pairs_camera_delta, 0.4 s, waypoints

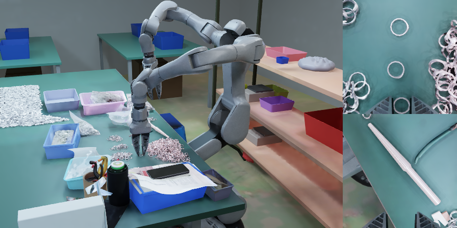R -90 -96 2107, 13 91 39, -98 7 17, 30. L -150 191 1824, 0 94 34, 97 -9 24, 18. Camera 821, 0 -94 -34

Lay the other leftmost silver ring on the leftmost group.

R: position x=+0 y=+0 z=+0 rotation rx=-0.1 ry=+0.0 rz=+0.0 grip=+1 | L: position x=-2 y=-30 z=-55 rotation rx=+0.0 ry=-1.6 rz=-0.8 grip=-2
